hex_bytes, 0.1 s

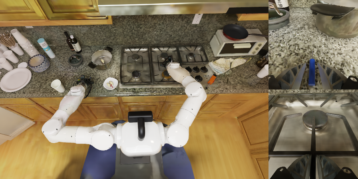R 292 1068 892, -2 65 76, 100 1 1, 9. L -439 1058 717, 1 55 83, 100 -1 0, 22. Camera 1092, -1 87 49, 100 2 0

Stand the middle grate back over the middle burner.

7F9804809800800800FFF800800800800800800BE4
